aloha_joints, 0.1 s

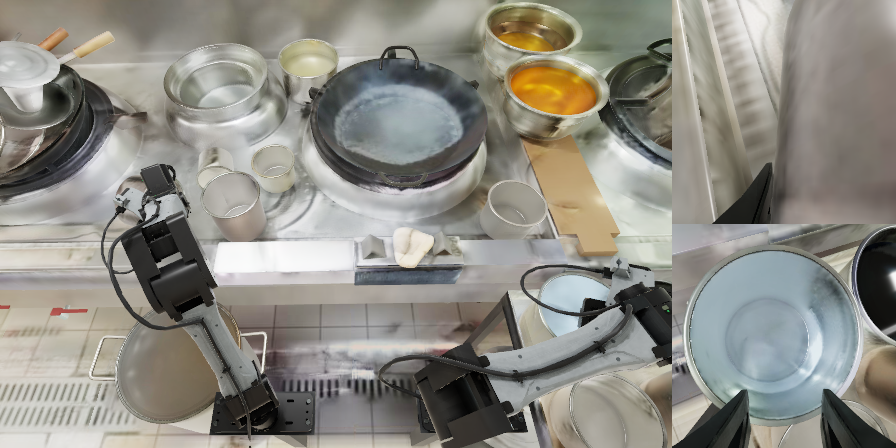R joints -74 57 63 -70 -17 -51, 109 -402 213, 40 -32 -86, -36 -92 17, 43. L joints 28 120 85 -21 -32 -32, 407 528 75, 17 68 -71, 95 -31 -7, 10. Camera -111 40 859, 56 2 -83, -1 -100 -3
[0.497, 2.099, 1.488, -0.371, -0.553, -0.560, 0.11, -1.283, 0.992, 1.091, -1.221, -0.300, -0.889, 0.44]

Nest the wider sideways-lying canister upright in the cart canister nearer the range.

[0.497, 2.099, 1.488, -0.371, -0.553, -0.560, 0.00, -1.122, 0.983, 1.132, -1.194, -0.231, -0.768, 0.45]
